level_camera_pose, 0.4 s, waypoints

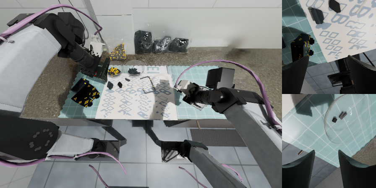R 308 436 183, 10 89 45, 51 -44 74, 51. L -225 356 279, 13 95 30, 93 -1 -36, 86. Camera 561, -1 89 45, 100 1 0
R577609296510589545551456574051 L444589320513595530593499464086

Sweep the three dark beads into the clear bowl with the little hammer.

R577606297512587547552454572051 L444589320513595530593499464087
